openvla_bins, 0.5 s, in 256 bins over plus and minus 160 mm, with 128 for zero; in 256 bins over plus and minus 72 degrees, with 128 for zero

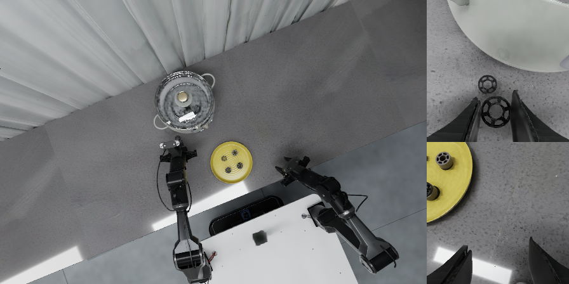R 280 90 1081, -49 -30 81, 71 -68 18, 44. L -143 16 1106, -9 -53 84, 99 -16 0, 23. Camera 1185, 0 -7 -100

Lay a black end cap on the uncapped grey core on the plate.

151 148 149 127 129 131 114 240 158 128 126 130 155 0
